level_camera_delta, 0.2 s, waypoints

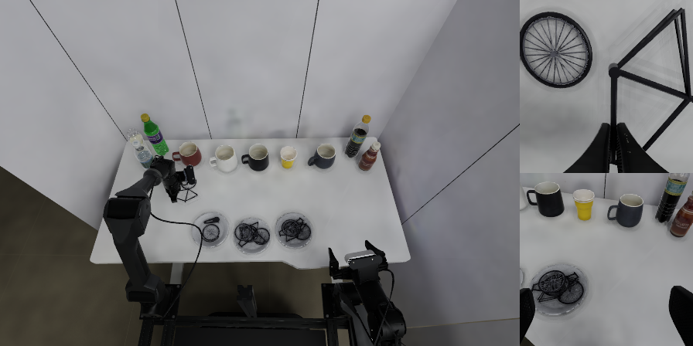R 244 803 222, -11 47 88, 98 -8 17, 100. L -351 1022 520, -9 99 9, 24 11 -96, 4. Camera 1077, -1 86 51, 100 1 0

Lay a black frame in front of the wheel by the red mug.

L499522502489503493496
